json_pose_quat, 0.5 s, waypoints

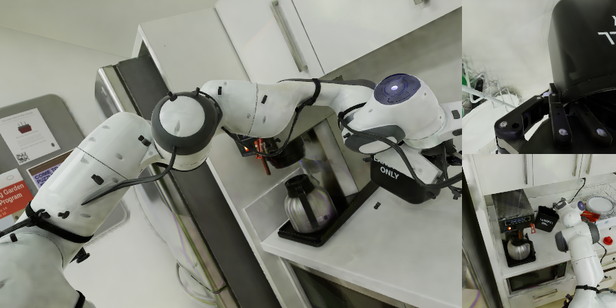R 727 -497 134, 66 -6 -75, 58 67 46, 6. Camera -43 -522 472, 75 65 -11, 54 -71 -45
{"arm": {"position": [0.727, -0.497, 0.134], "rotation": [0.335, 0.389, 0.850, 0.118], "gripper": 0.006}}

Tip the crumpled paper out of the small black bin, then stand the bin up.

{"arm": {"position": [0.704, -0.472, 0.124], "rotation": [0.276, 0.577, 0.743, 0.196], "gripper": 0.000}}
